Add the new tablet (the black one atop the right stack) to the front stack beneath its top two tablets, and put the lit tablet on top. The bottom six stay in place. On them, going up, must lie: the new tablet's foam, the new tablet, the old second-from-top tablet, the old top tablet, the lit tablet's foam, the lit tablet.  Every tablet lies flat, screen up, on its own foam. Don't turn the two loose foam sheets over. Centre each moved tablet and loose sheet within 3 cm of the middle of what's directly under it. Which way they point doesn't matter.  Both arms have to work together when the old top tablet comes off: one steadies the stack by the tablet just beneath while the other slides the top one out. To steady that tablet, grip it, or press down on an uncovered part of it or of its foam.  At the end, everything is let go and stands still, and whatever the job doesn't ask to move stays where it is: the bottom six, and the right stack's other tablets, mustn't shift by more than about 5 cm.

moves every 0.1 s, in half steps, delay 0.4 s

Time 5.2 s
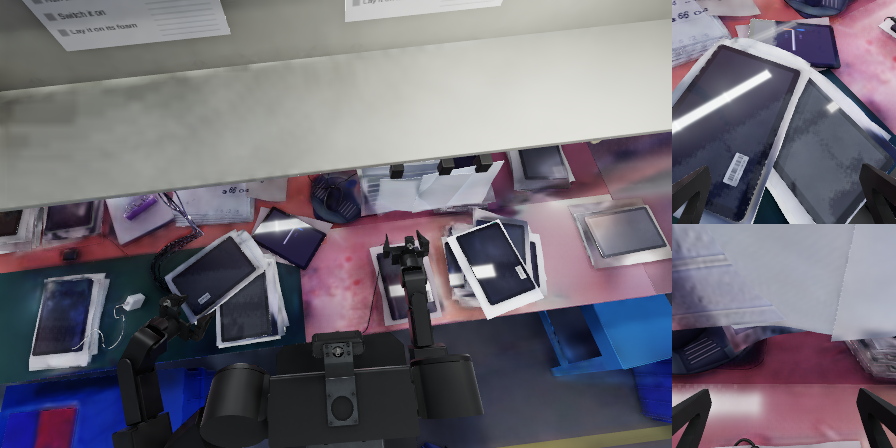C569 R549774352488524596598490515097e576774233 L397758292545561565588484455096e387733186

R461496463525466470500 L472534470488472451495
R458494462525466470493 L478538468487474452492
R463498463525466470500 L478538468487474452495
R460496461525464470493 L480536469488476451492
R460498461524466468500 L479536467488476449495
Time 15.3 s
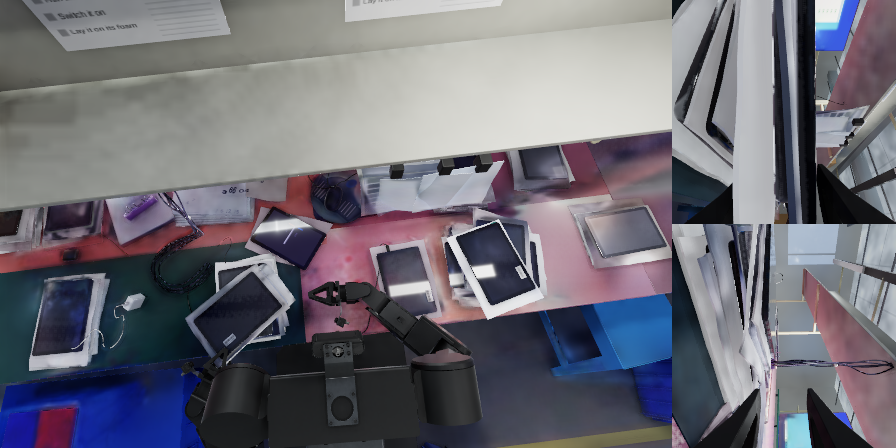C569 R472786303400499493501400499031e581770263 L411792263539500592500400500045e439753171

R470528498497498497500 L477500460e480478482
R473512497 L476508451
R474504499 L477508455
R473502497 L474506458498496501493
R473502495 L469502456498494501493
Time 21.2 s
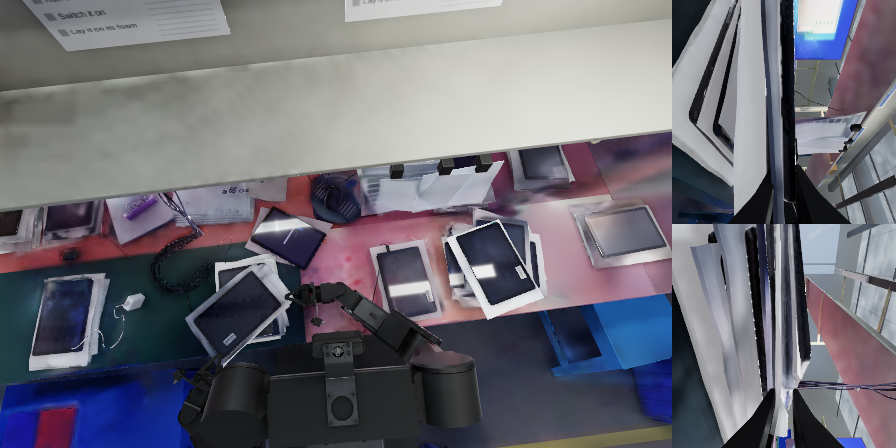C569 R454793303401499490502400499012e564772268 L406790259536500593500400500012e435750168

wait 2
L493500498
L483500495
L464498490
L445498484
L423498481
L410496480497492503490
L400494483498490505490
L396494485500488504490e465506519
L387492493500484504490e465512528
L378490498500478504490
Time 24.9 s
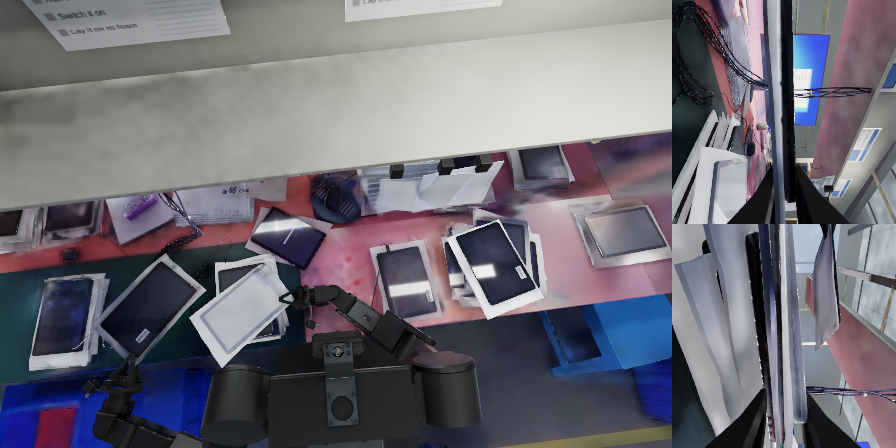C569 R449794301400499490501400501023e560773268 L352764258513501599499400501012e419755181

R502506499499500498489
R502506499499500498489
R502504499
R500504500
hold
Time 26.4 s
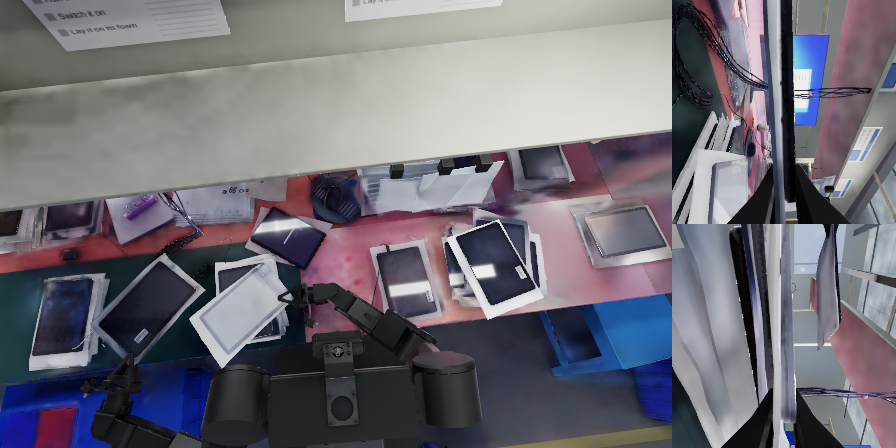C569 R449791302401503490497400501012e562773269 L352763259513501599499400501012e419755181

R497468497502498510490
R497468499501500508490
R499470498503500508490
R497470497503500508490
R495474498503500508490
R496482500
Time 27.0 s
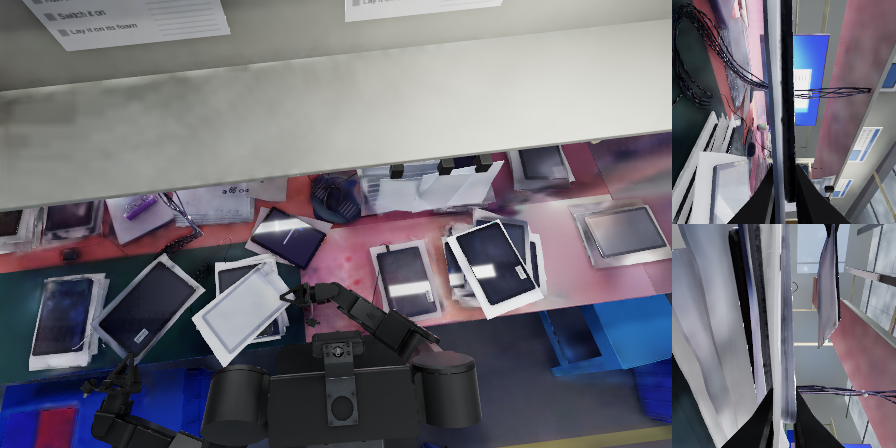C569 R450791302401503490497400501012e563772269 L352763259513501599499400501012e419755181

R496490500
R496494500
R496494500
R496494500
R496496500
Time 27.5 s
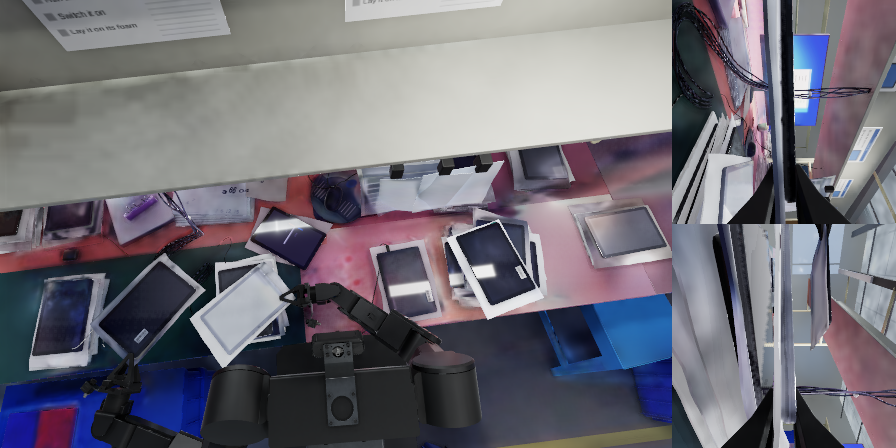C569 R450788301401501490499400500012e564772269 L352763259513501599499400501012e419755181

hold
hold
hold
hold
R509500497500502500490
R519500493500504500490
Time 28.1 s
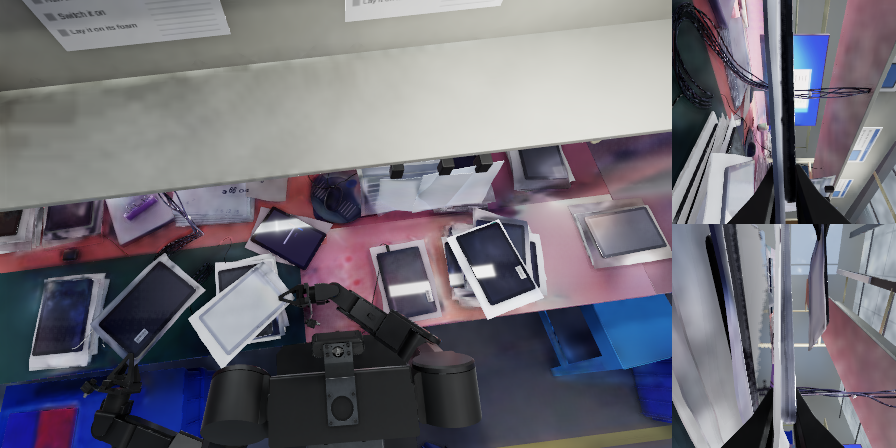C569 R449788301401500489500400500012e565773268 L352763259513501599499400501012e419755181

R547502483499512498490
R571508478499518498490
R596508467501522497490
R610506464501528497490
R617498464502530499490
R615494460504528499490
R613496461504528499490
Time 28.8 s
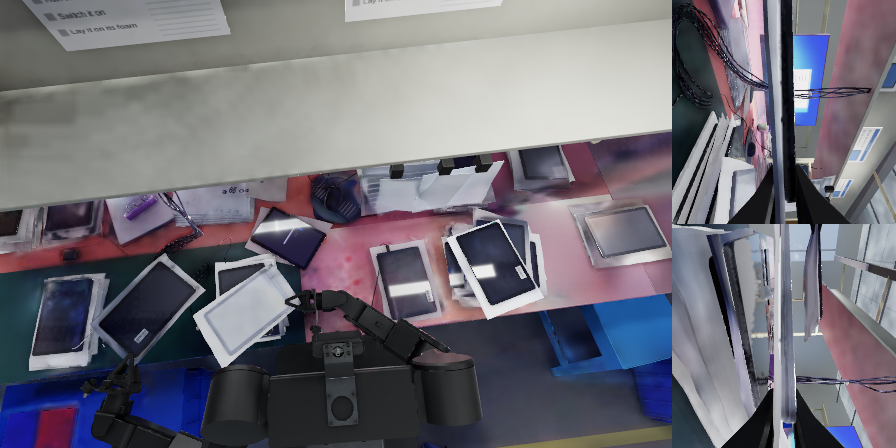C569 R460788296400499501501400501012e574772258 L352763259513501599499400501012e419755181

R616498462503528497490
R615500460502528495490
R615500458502528495490
R615500458503528497490
R614504456503526497490
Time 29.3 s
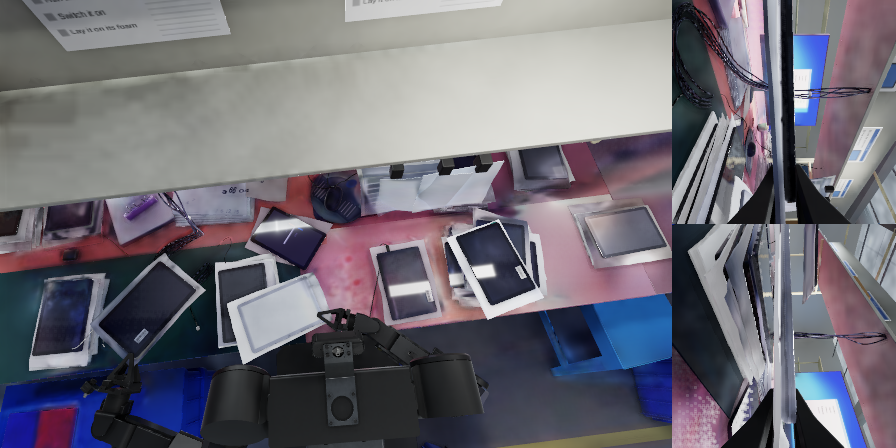C569 R489788285405499530501400502012e597764234 L352763259513501599499400501012e419755181

R611506459502526495490
R604510460501524491490
R584522467501518491490
R567532473502512493490
R544556486501506491490
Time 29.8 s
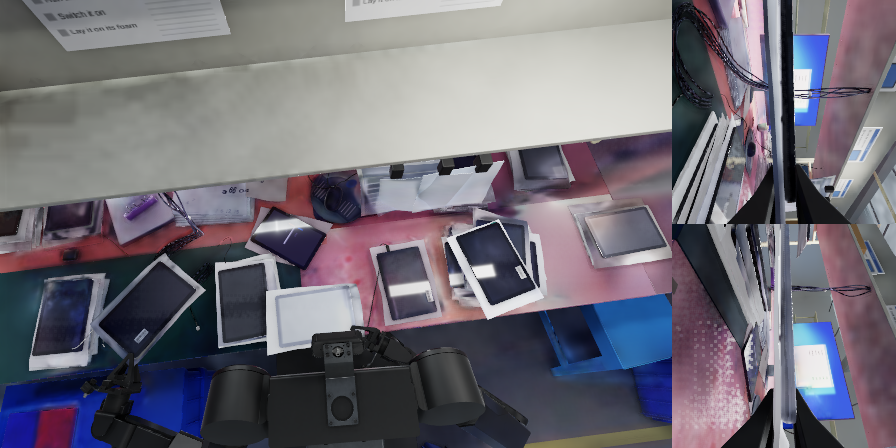C569 R515786275416497554503400501012e610752217 L352763259513501599499400501012e419755181

R533572492499504492490
R513578495499500492490
R501572504500498494490
R482550504502498495490
R465534498500498496490
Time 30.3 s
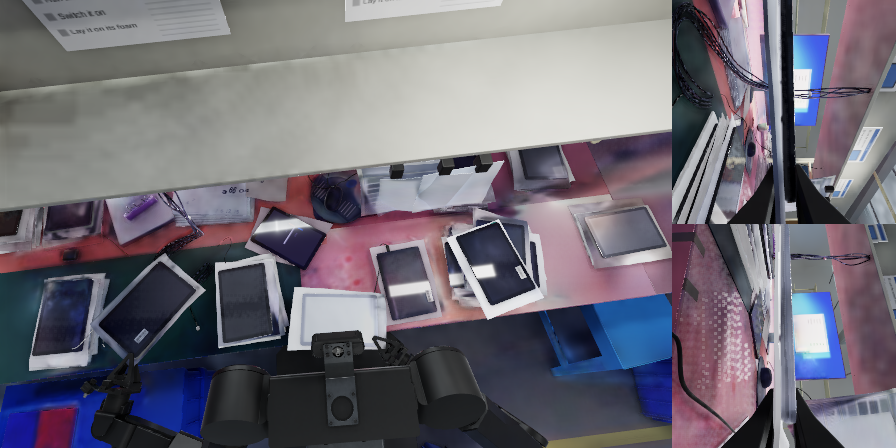C569 R526793270422498563503400501012e612747210 L352763259513501599499400501012e419755181

R467528491
R476528494
R494534500502496495490
R498538501502496495490
R501538497502494495490
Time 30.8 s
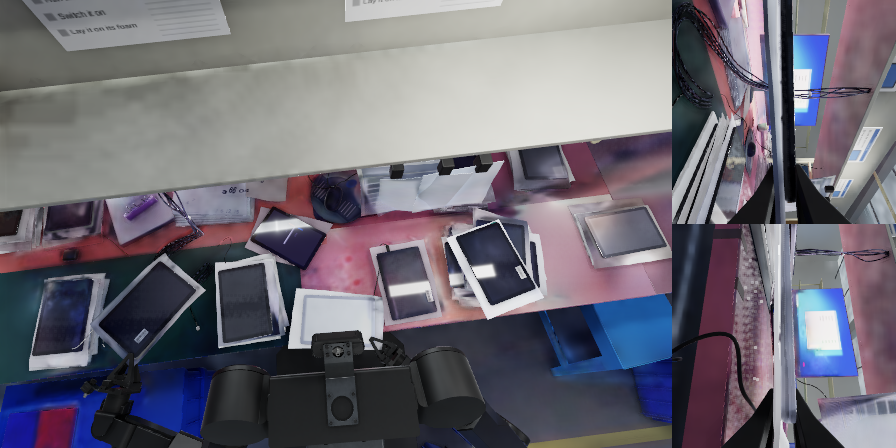C569 R522803270423499564502400501012e606753210 L352763259513501599499400501012e419755181

R499540496500494496490
R500536496500496496490
R501532497
R501520497500496496490
R501514497500494496490
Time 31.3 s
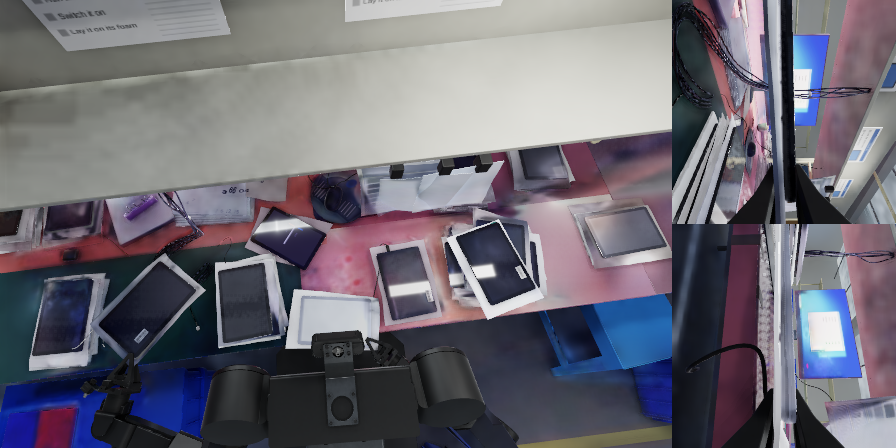C569 R521810271423499564501400500012e601757211 L352763259513501599500400501012e419755181

R500514496500494496529
R500514496500496496529
R503516497498496494524
R504520492497496492505
R509516495498496494500
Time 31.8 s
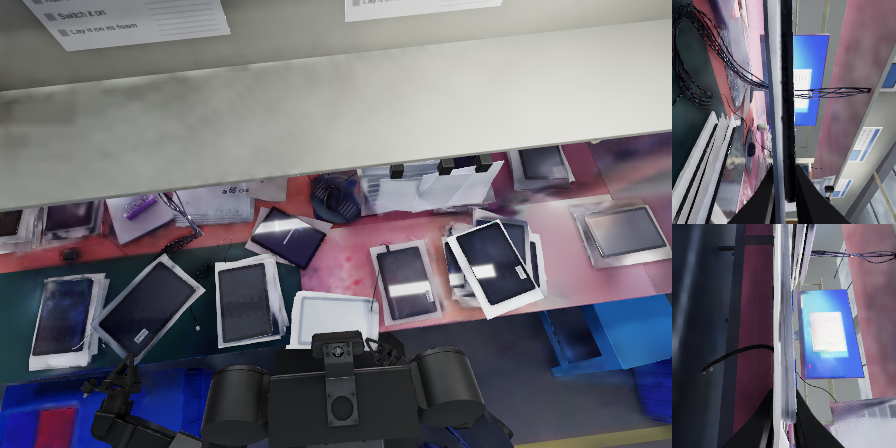C569 R520810271423497564503400499025e599759212 L352763259513501599500400501012e419755181

R505512496
R514512493
R520508486
R532508476
R538508469
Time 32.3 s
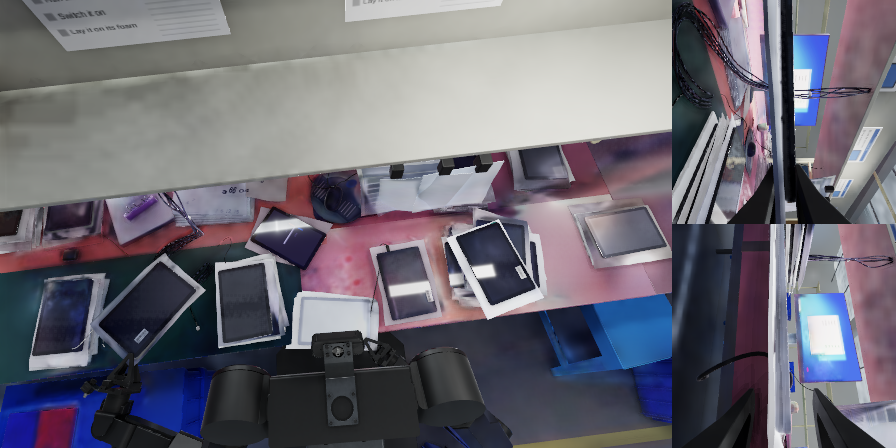C569 R519811271422498562502400499039e600759213 L352763259513501599500400501012e419755181

R542512463
R544512463494502496500
R546510464
R548506461
R559508457
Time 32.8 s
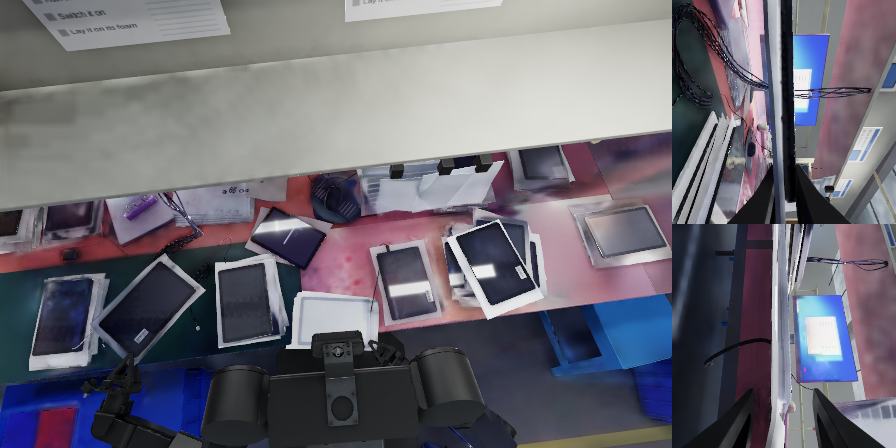C569 R526811266421497561502400498039e603757213 L352763259513501599500400501012e419755181

R568506454
R570498464497508497500
R565486478496510495500
R564458494497516497500
R568432505500520500500
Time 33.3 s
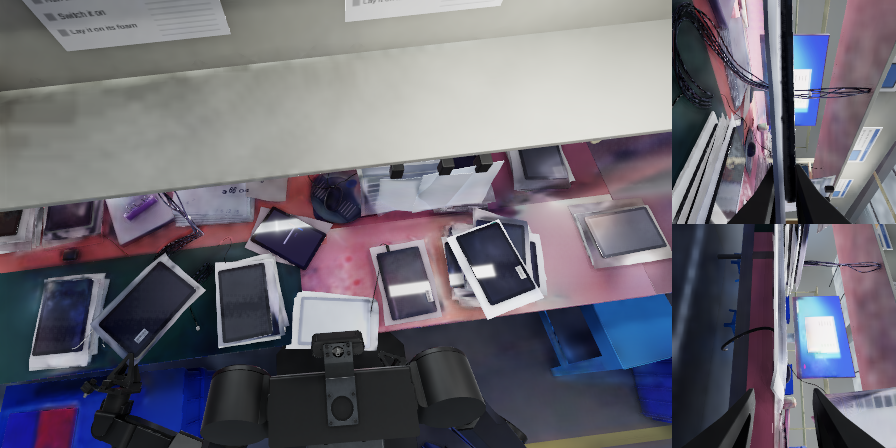C569 R536811257421497561502400498039e608751209 L352763259513501599500400501012e419755181

R572408512503522501505
R578398514503526501505
R585390516503528501505
R583394517501528502500
R586400524503534501500
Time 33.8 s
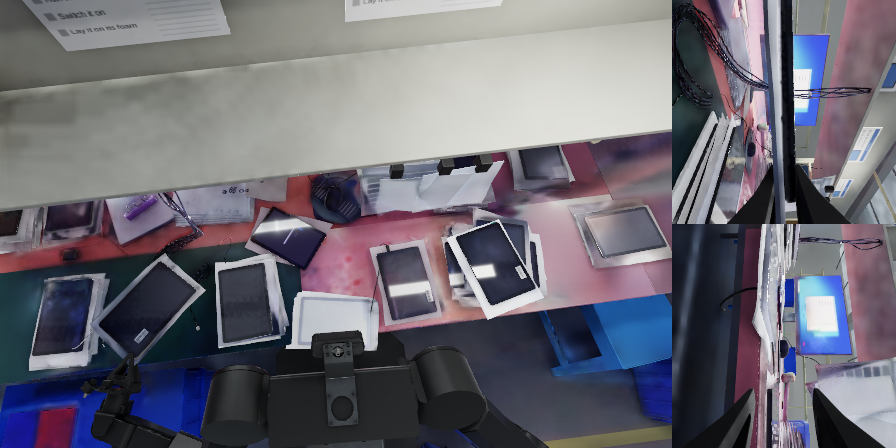C569 R551802256430501571500400501041e616739205 L352763259513501599500400501012e419755181

R589406527503538501500
R586422532503544501500
R583434534502548499500
R576452538503552501500
R571464536503554501500
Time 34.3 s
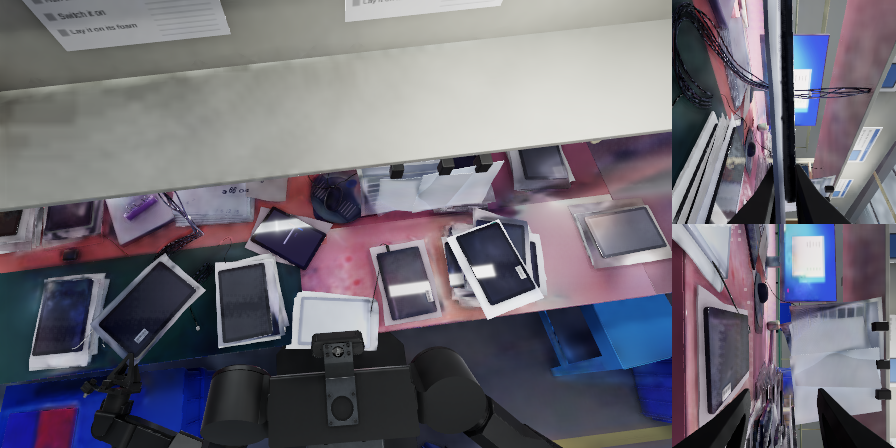C569 R575777261457500590500400500045e625719197 L352763259513501599500400501012e419755181

R564478536503554501500
R564480536503554501500
R559484538504552500500
R558480541507550502500
R548480538507542502500
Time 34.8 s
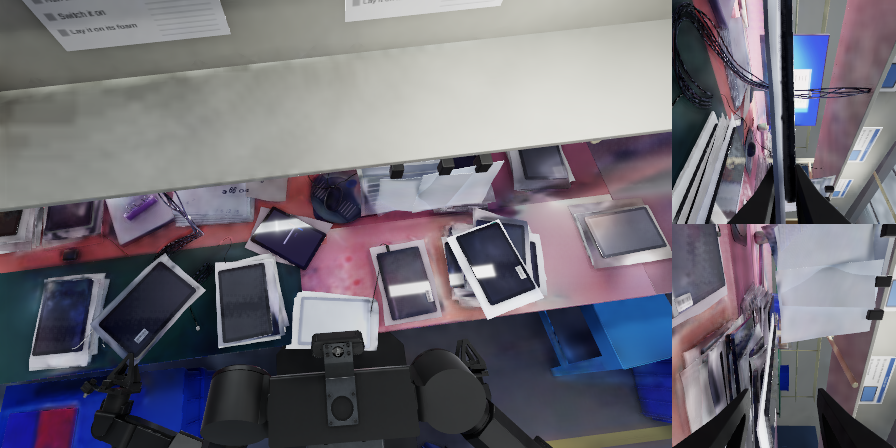C569 R594771270502502600499400502045e622713189 L352763259513501599500400501012e419755181

R539480530507532502500
R527484520507522502500
R518486515504516500500
R511490507502508499500
R506488504
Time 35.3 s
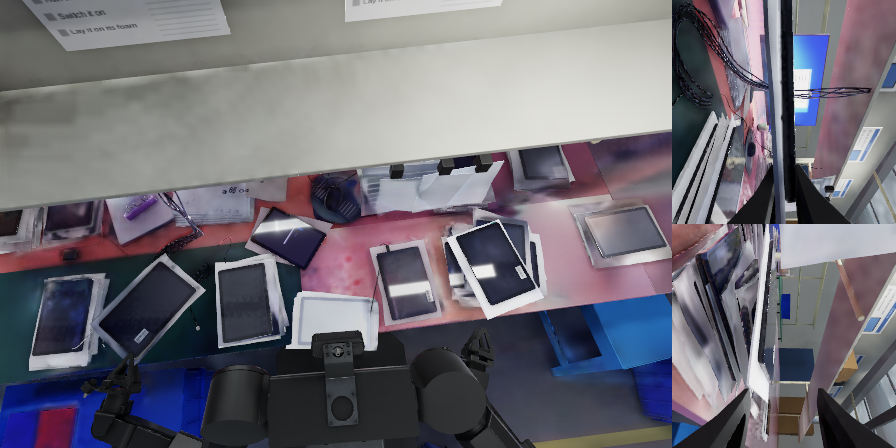C569 R606770277536501593500400501045e616718184 L352763259513501599500400501012e419755181

R505490502
R505492502
R505492502
R504494500
hold
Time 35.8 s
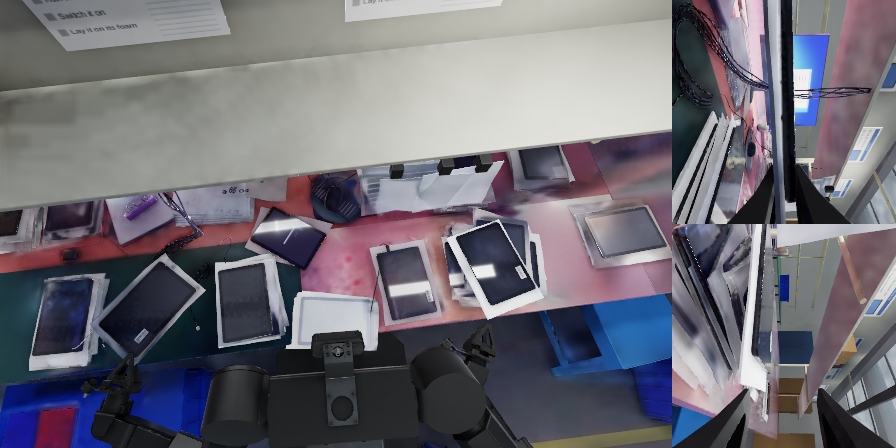C569 R607770278540501591500400501045e614721183 L352763259513501599500400501012e419755181

hold
hold
hold
R501508497
R501516497
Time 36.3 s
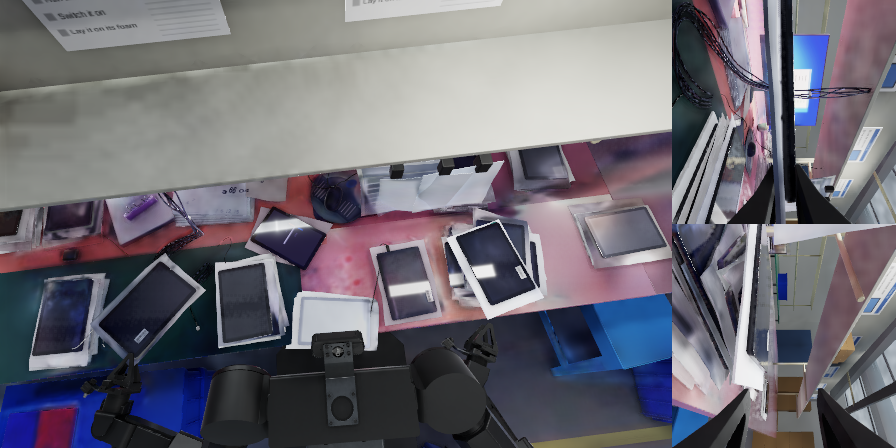C569 R608769279541500591499400500045e614721183 L352763259513501599500400501012e419755181

R504538494
R507556489498498501500
R506558487496498500494
R503550486493498498494
R499530492
R498520494
R494514496
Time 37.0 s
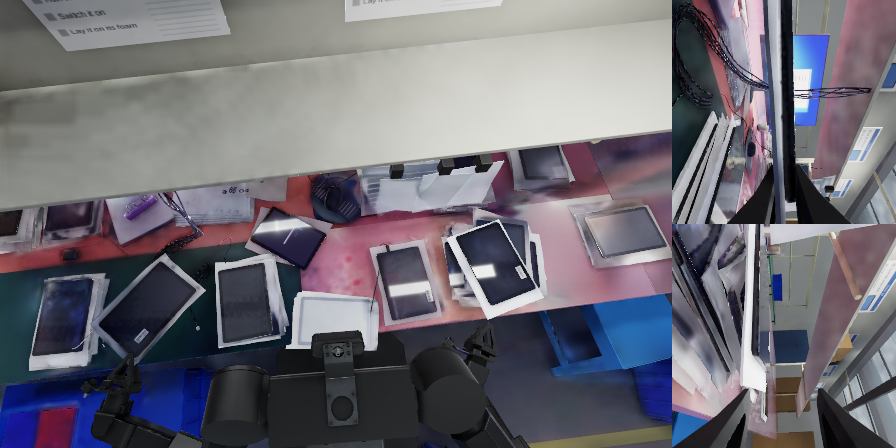C569 R609773278541497591500400497044e612724184 L352763259513501599500400501012e419755181

R494514496
R494512496
R494512496
R497508497
R497506499
hold
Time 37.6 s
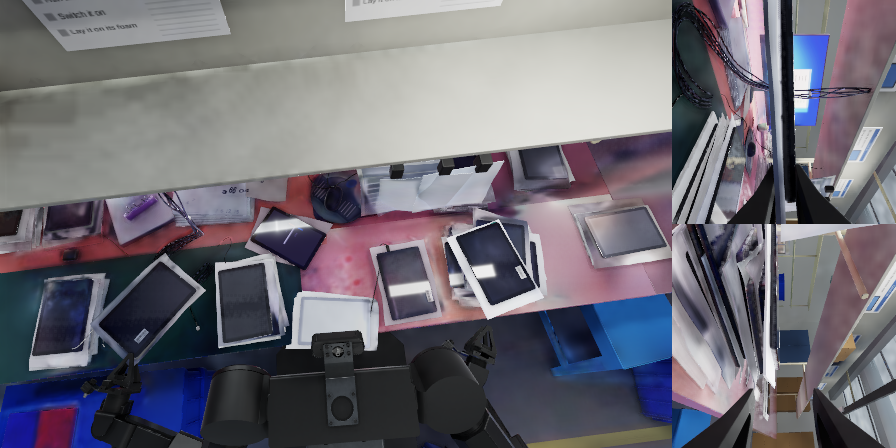C569 R610776278540498591499400498039e611726184 L352763259513501599500400501012e419755181

hold
hold
hold
R503502503
R505504509
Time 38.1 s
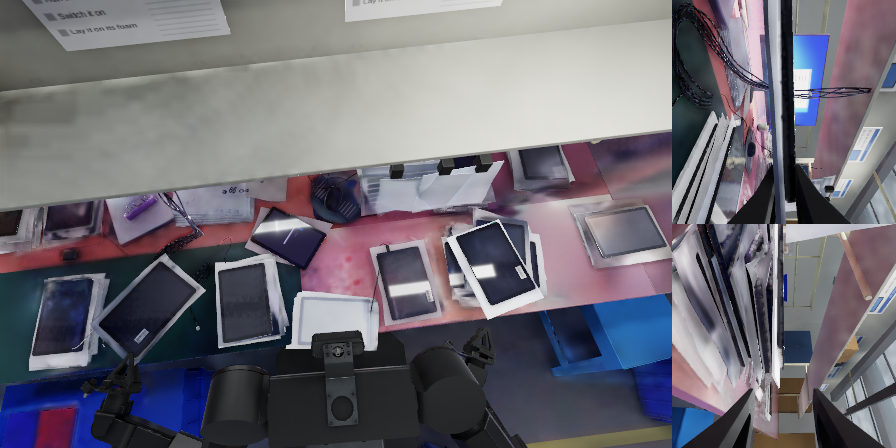C569 R610778277540499592499400499039e612727185 L352763259513501599500400501012e419755181

R513506517500502500500
R516508522
R516506526
R517502528
R515498531
R516498532
R516498532
R518498532
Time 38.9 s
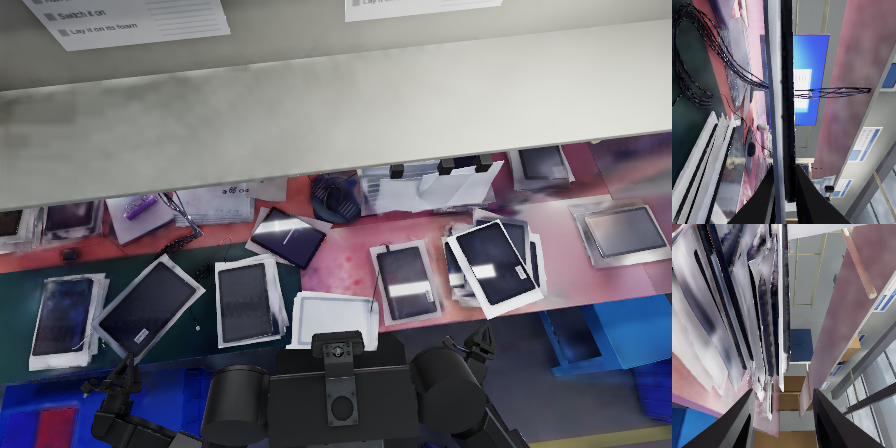C569 R612779282541499591500400499039e612729187 L352763259513501599500400501012e419755181

R517498530
R517496530
R518496532
R518496532
R518496532
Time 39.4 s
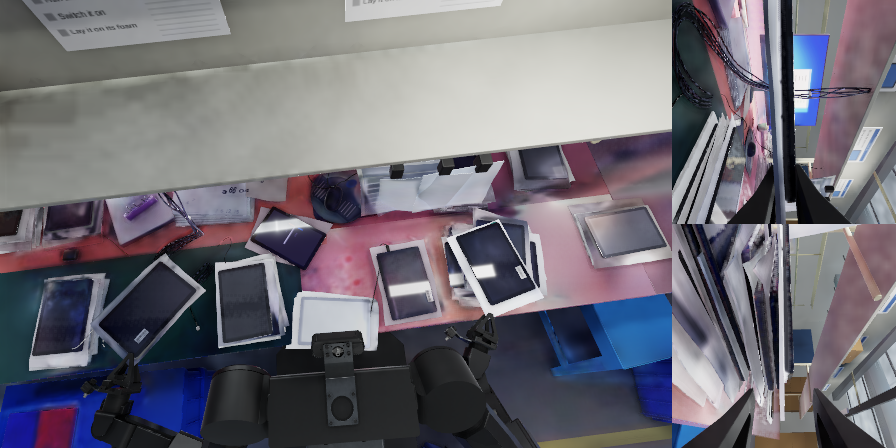C569 R615779289541499591500400499039e615731192 L352763259513501599500400501012e419755181

R518496532
R517496528
R513496525
R509498514
R507498506
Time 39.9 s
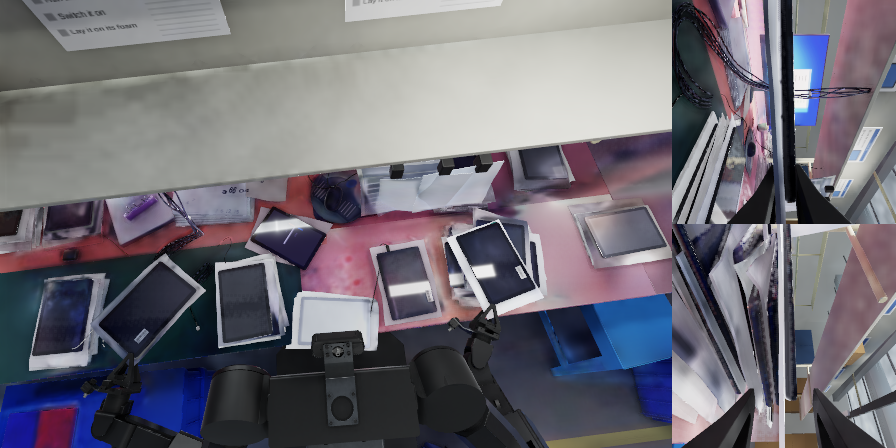C569 R618779296541499591500400499039e617732197 L352763259513501599500400501012e419755181

R505498502
R505498502
R504498500
hold
R502500499500502500460
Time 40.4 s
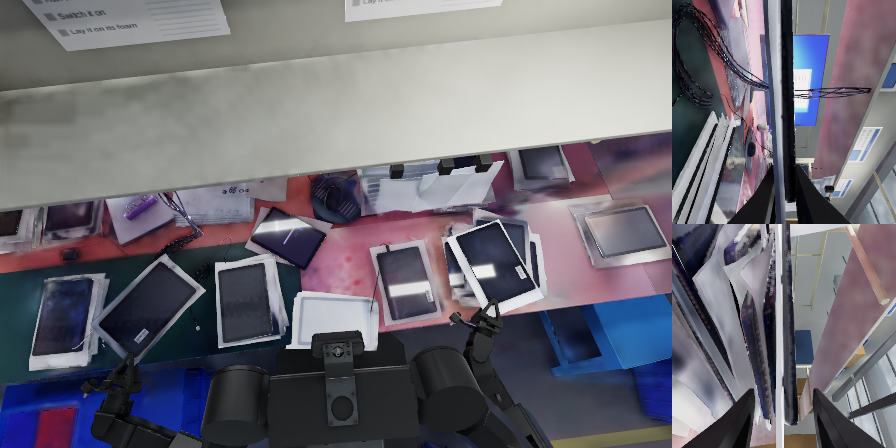C569 R619779299541499591500400499039e618733199 L352763259513501599500400501012e419755181

R502500499500502500460
R500500500500500500475
R500502500498500501489
R502500499498500501489
R502500499500500500489
